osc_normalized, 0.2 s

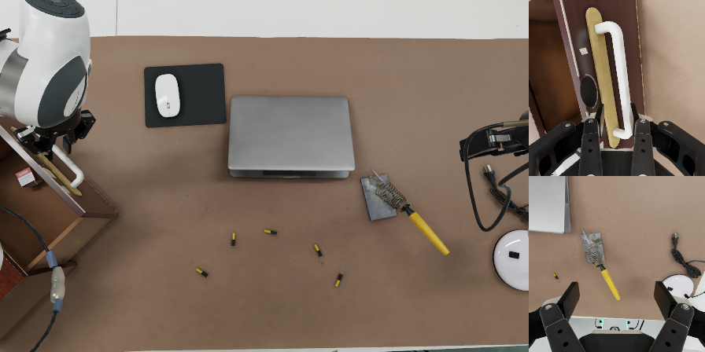R 553 -385 311, -6 -1 -100, 7 -100 1, 88. L 596 412 175, -41 43 -81, 47 -66 -59, 34. Camera 451 4 866, 12 -2 -99, -2 -100 2

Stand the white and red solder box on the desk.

[0.000, 0.000, 0.000, 0.000, 0.000, 0.000, -1.00, -0.022, 0.022, 0.116, -0.086, 0.008, -0.197, 0.23]
